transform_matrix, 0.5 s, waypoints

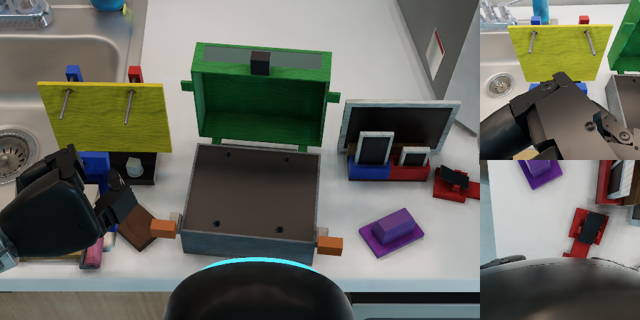R 367 -286 53, -3 11 -99, 100 5 -3, 64, tips -44 43 122, -44 117 117, -61 44 48. L 313 198 133, 81 -1 -58, -2 -100 -1, 54, tips 42 54 124, 45 117 118, 60 45 48. Camera -114 -2 757, 59 3 -81, 4 -100 -2
right matrix: -0.049 0.998 -0.034 0.367 0.993 0.053 0.108 -0.286 0.110 -0.029 -0.994 0.053; gripper: 0.064; thumb: -0.044 0.043 0.122; index: -0.044 0.117 0.117; middle: -0.061 0.044 0.048
left matrix: 0.582 -0.022 0.813 0.313 -0.017 -1.000 -0.015 0.198 0.813 -0.005 -0.583 0.133; gripper: 0.054; thumb: 0.042 0.054 0.124; index: 0.045 0.117 0.118; middle: 0.060 0.045 0.048

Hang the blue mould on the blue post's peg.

right matrix: 0.108 0.994 -0.004 0.384 0.994 -0.108 0.032 -0.302 0.032 -0.007 -0.999 0.043; gripper: 0.062; index: -0.044 0.116 0.117
left matrix: 0.269 -0.016 0.963 0.339 -0.041 -0.999 -0.005 0.227 0.962 -0.038 -0.270 0.144; gripper: 0.040
